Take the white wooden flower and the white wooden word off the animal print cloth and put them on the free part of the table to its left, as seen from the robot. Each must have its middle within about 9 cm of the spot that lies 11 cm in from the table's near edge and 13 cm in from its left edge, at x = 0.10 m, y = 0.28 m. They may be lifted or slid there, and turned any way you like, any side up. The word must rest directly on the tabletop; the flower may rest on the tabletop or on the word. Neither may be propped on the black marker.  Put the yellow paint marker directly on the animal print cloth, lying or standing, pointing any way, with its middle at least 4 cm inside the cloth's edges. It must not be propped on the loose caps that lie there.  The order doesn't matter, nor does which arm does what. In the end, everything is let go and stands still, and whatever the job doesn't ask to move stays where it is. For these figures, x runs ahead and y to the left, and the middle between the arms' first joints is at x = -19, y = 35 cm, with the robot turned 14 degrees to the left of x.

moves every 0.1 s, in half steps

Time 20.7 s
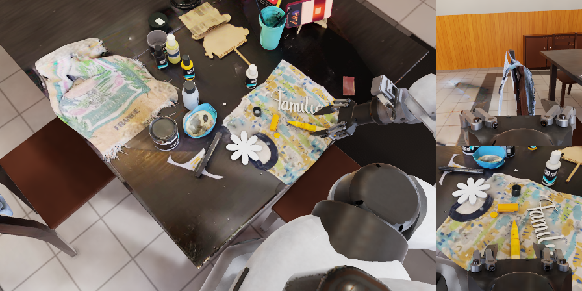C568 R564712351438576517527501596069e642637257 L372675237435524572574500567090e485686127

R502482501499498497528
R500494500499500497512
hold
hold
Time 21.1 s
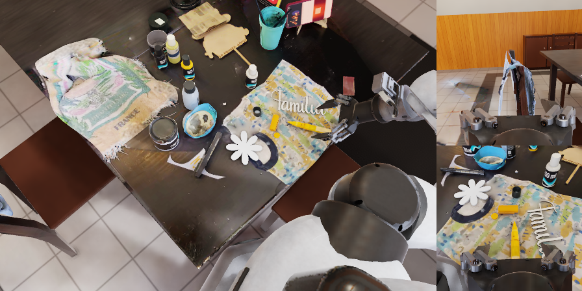C568 R564711351438577517527501596089e642636258 L372675237435524572574500567090e485686127

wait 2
R495498501503496499500e501500505
R477498503508484498500e506500525
R456496504514466497500e512500554
R434494500518450494500e515500584
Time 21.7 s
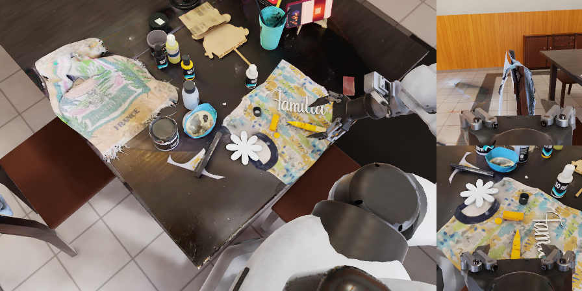C568 R558710351437577512510493599089e644636266 L372675237435524572574500567090e485686127

R420494493521436492500e513500606
R409494484526422492500e506500625
R405498475531412491500e496498638
R407502469532406489500e482494648
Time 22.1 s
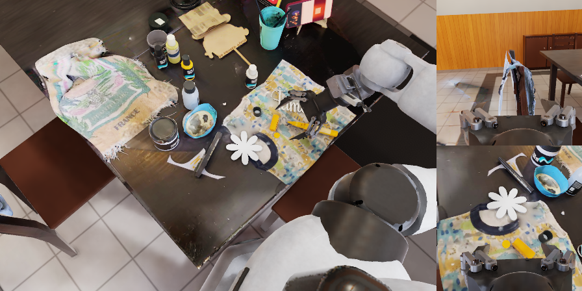C568 R540710348443581492453475584089e643635292 L372675237435524572574500567090e485686127

R413504461532400489500e467494655
R425506462533396487500e451492655
R435510465534396486500e435488650
R441510474536398487500e422486640
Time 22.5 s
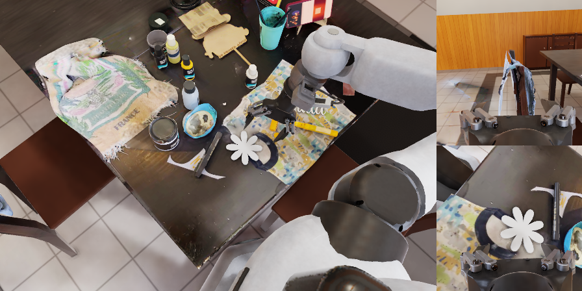C568 R525712341465591477407469520089e632633323 L372675237435524572574500567090e485686127

R450508482535402489500e415486624
R456506492533410487500e411486608
R457504502532418489500e411486593
R457500505529428492500e418488574
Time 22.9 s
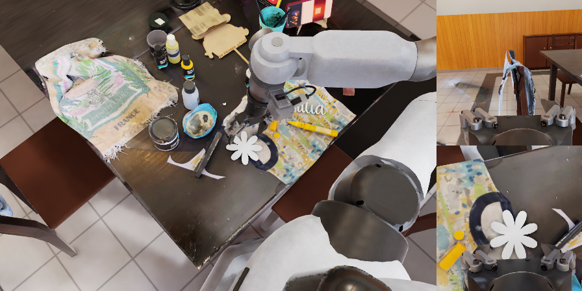C568 R516713341486598484414480453089e615630345 L372675237435524572574500567090e485686127

R464498506525444494500e429490555
R473498507519458495500e447492538
R485498505512476496500e468496522
R493498503504492498500e485498510
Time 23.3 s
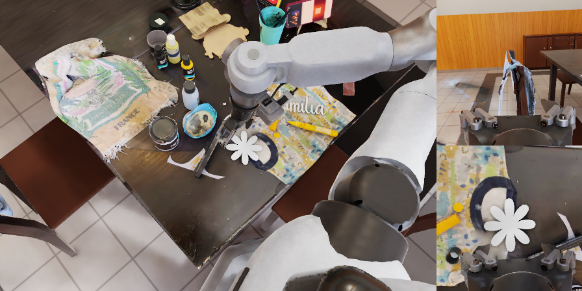C568 R511713341492599492428489431089e605629352 L372675237435524572574500567090e485686127

hold
hold
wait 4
R503504499503498499500
R504508500
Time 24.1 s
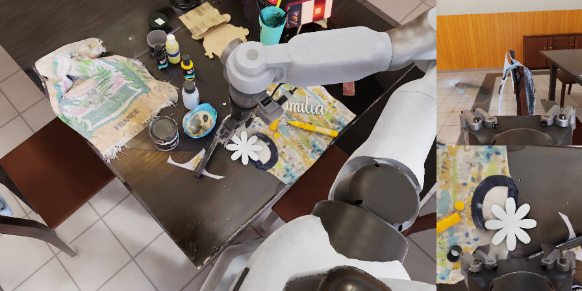C568 R511713342493600494429490430089e605628353 L372675237435524572574500567090e485686127

R505510499502500497500
R507510497
R507510497502500497500
R505510499
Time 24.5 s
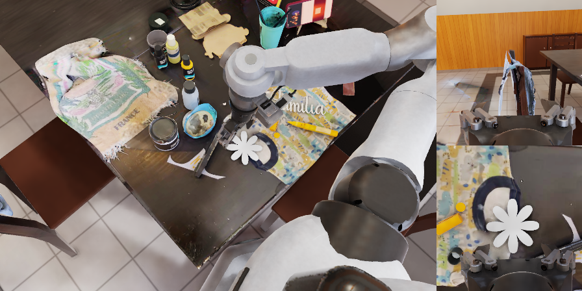C568 R512715342495600495429493430089e604628353 L372675237435524572574500567090e485686127

R505510499504500498500
R504510498
R503510495502500497500
R504510498503500495500
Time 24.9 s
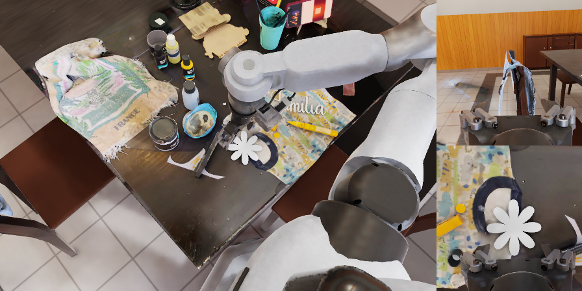C568 R512717342497600497428496430089e602628354 L372675237435524572574500567090e485686127

R504510498503500495500
R504512498505500496500
R503512499
R504510498502498497500
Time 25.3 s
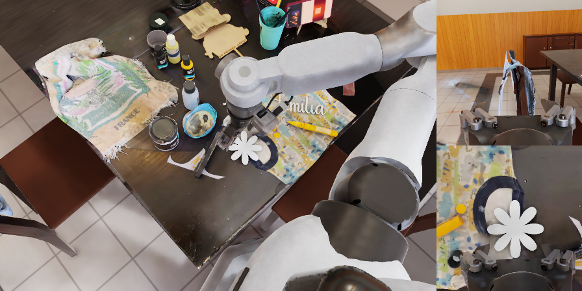C568 R513718342499600500429499430089e600628355 L372675237435524572574500567090e485686127

R501510498
R501510498
R501508498
R501508498
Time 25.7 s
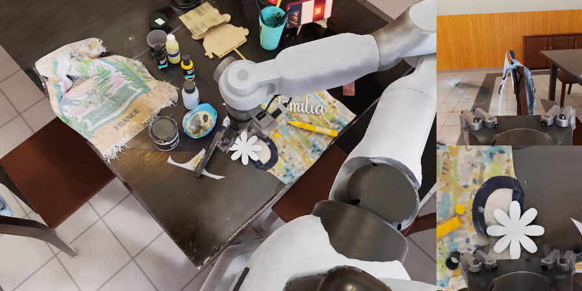C568 R513720342500600500429500430089e599628356 L372675237435524572574500567090e485686127

R500510500
R500508500
R500500500
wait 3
R500496500
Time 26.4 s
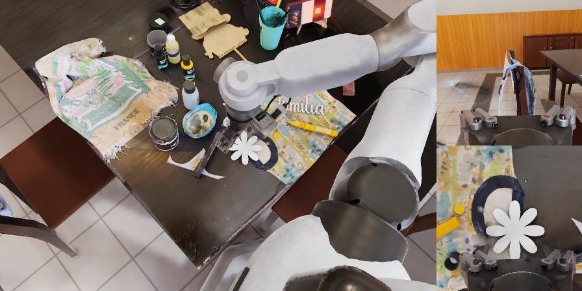C568 R513720342500600500429500430090e599628356 L372675237435524572574500567090e485686127

R500492500
R499494502502500501477
R496496502502500501477
R497498501500500500485
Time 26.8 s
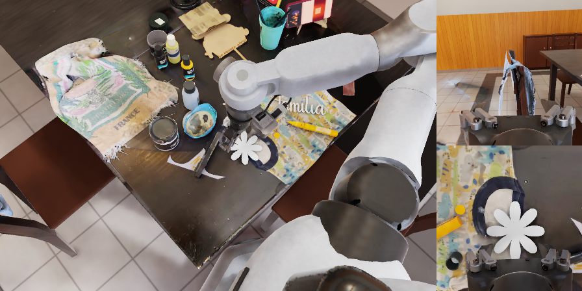C568 R513720342500600500429500430079e599628356 L372675237435524572574500567090e485686127

R497498501500500500489
R497498501502500501489
R497498501501500503489
R499482502
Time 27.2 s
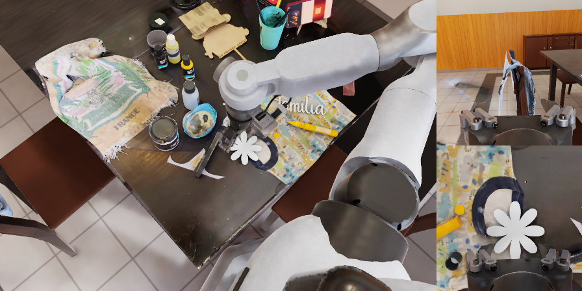C568 R513719341500600500429500430079e600628356 L372675237435524572574500567090e485686127

R499466502
R495462501492498509490
R493466500484498518490
R497480505490502513490
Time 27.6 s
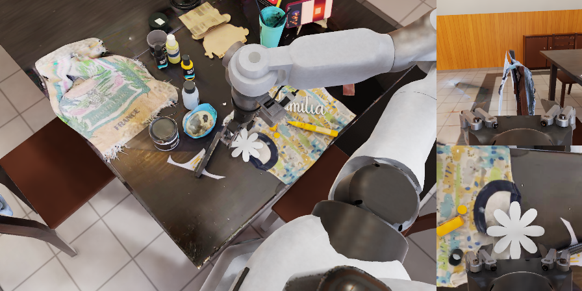C568 R513713341494600493430491430079e606629352 L372675237435524572574500567090e485686127

R497492505
hold
hold
R488498488e492500505
R465500458493496503490e470496519
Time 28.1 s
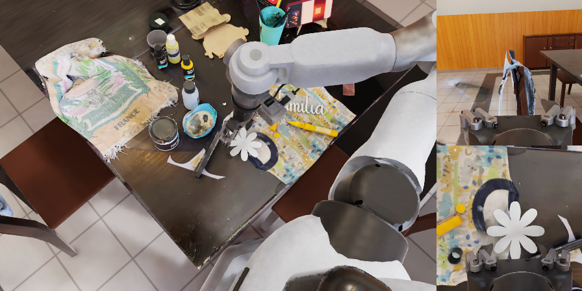C568 R510712340492599492430489430079e604628353 L372675237435524572574500567090e485686127

R444500415488492504490e442490535
R437500384486492503490e415478544
R440500368487490502490e392458547
R457502374491490495490e376438539
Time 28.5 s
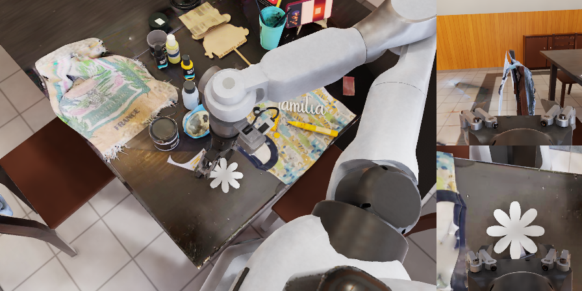C568 R497712316491598482433481428079e586622361 L372675237435524572574500567090e485686127

R480506390498494492490e370418526
R499510420508498491490e376402507
R517514457516502489490e385394489
R523516488521506492490e403396474
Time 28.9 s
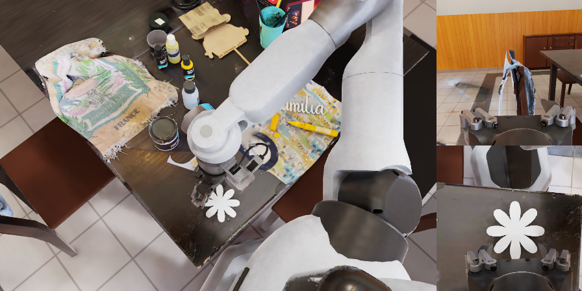C568 R497714301497599488431489428079e561603362 L372675237435524572574500567090e485686127

R525514513523506493490e425406466
R523508521520506494490e445428467
R513504517513504498490e470456477
R508502507e492482490
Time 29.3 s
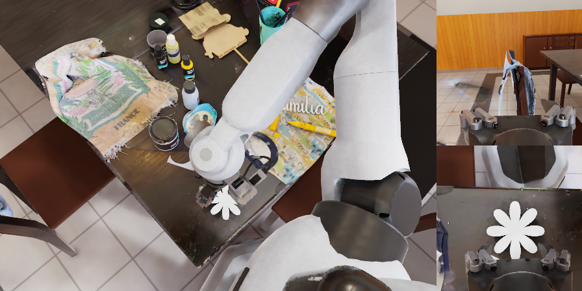C568 R500716304500600500428500430079e550590357 L372675237435524572574500567090e485686127

R503502502
hold
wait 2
R500508500
R502516501
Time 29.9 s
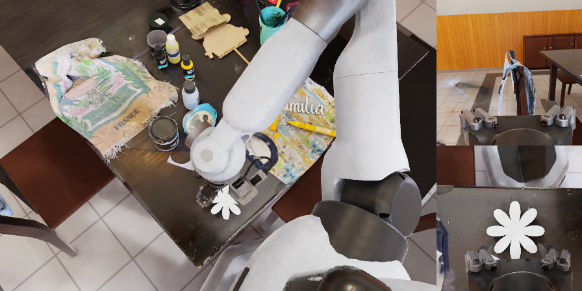C568 R500717304499600500428499430079e550589356 L372675237435524572574500567090e485686127

R503518499
R503514499
R502512501
R502508501501502498514
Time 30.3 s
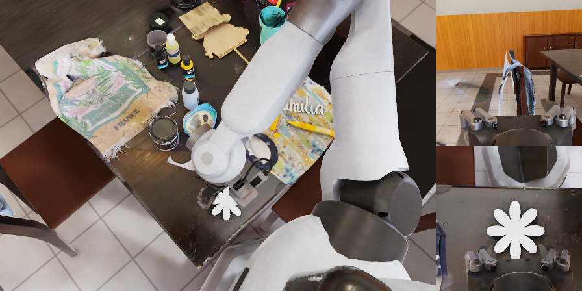C568 R500719304499600500428500430079e548591357 L372675237435524572574500567090e485686127

R500502500501502498511
R501500498500500500509
hold
hold
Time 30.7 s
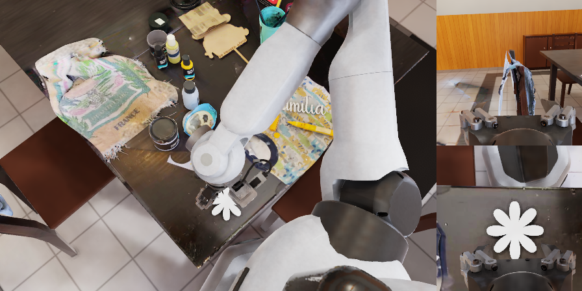C568 R500720304500600501428500430089e548590357 L372675237435524572574500567090e485686127

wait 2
R500484500500500500494
R500468500500500500494
R496464500500500500486
R496468500500500500489
